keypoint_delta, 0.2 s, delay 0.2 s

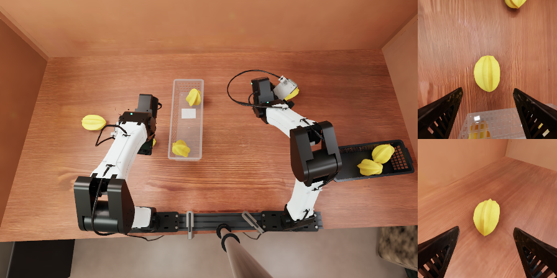R 282 816 454, 62 55 57, 66 2 -75, 87. L -261 796 265, -34 93 13, 7 -11 99, 87. Camera 896, -2 95 31, 100 2 0

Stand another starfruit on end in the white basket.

R510512515499502500503500491 L494521510499505493501496483
